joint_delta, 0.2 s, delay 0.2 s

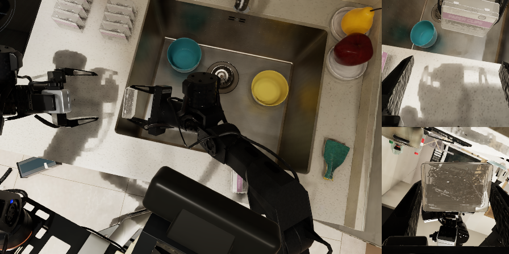R joints 52 142 -118 -1 35 112, 317 219 286, -14 94 -30, -89 -26 -38, 66. L joints 25 77 -18 -31 -60 72, 286 299 313, 55 -61 -58, -84 -43 -34, 88. Camera 241 33 903, 14 7 -99, 45 -89 0

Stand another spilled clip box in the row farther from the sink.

R500500500500500500488 L486513427659476659501
